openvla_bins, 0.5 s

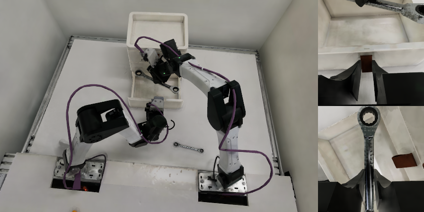R -16 -127 940, -59 7 80, 47 -78 42, 17. L -17 -2 944, 7 -79 61, 100 8 -2, 18. Camera 896, 2 -46 -89

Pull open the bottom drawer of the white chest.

128 149 156 127 128 128 0 128 128 128 128 128 128 0
